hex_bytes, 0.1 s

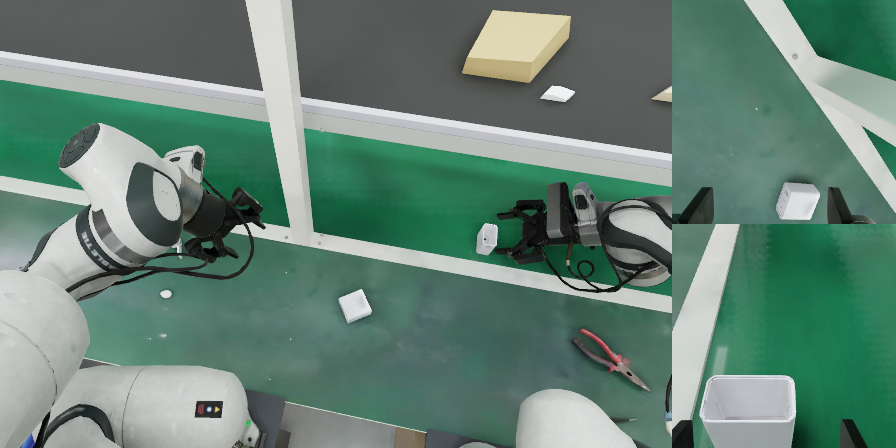R 378 910 450, -77 61 19, 22 -3 98, 89. L -166 734 352, 41 91 8, 69 -37 62, 72. Camera 950, 0 89 46, 100 0 0

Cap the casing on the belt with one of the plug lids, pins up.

7A47217967B074C83501E93977680D7B67B46C230B
